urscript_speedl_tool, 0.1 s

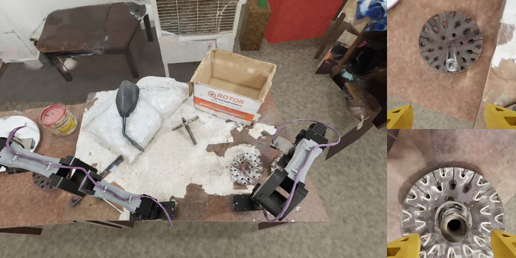R 396 841 323, 6 99 12, 66 -13 74, 56. L -665 777 278, -29 94 17, 93 23 28, 56. Camera 976, -1 87 50, 100 2 0

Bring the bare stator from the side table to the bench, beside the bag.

speedl(in_tool([-0.016, 0.033, -0.223, -0.25, -0.16, 0.02]), a=5) # right
rq_move(103) # right
speedl(in_tool([0.000, 0.000, 0.000, 0.00, 0.00, 0.00]), a=5) # left
rq_move(103) # left
